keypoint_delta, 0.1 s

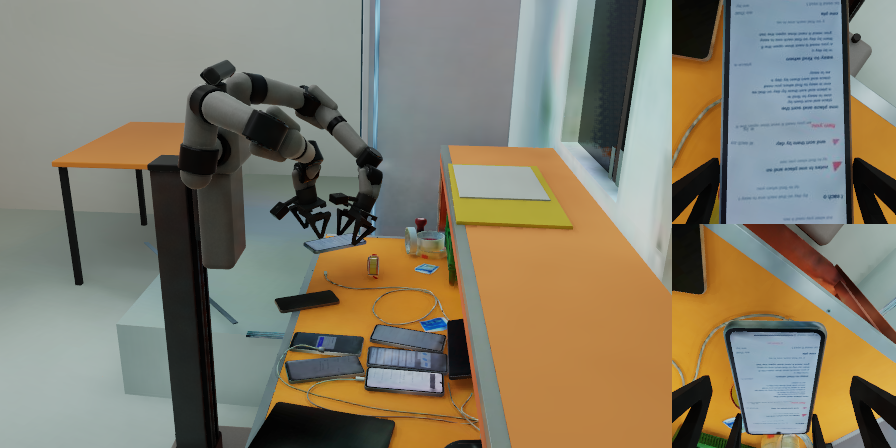R -66 668 1786, 15 98 9, -50 -1 87, 88. L 33 710 1837, -44 87 -24, -49 -1 87, 83. Camera 828, 0 34 94, 100 0 0

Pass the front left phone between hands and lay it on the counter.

R500494498503498493500501502 L500500500520500464480500536
